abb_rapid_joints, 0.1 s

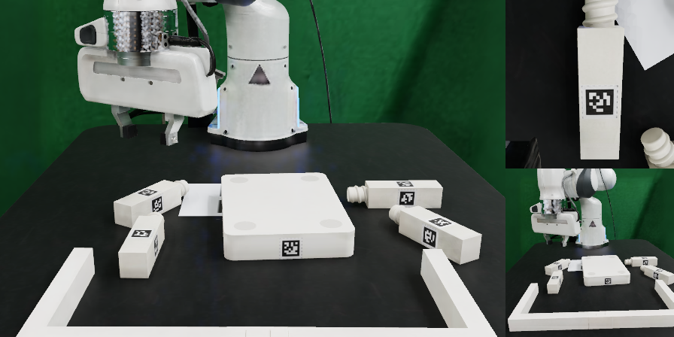R joints -8 3 -17 -160 4 163 50, 335 -167 111, 0 0 -100, 59 81 0, 53. Camera 1109 -85 315, -95 6 -31, 7 100 0
MoveAbsJ [-8.2,3.1,-17.3,-160.2,4.4,163.4,50.5], vmax, fine, tool0;
g_MoveTo 53.4;

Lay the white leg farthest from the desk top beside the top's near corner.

Stop;
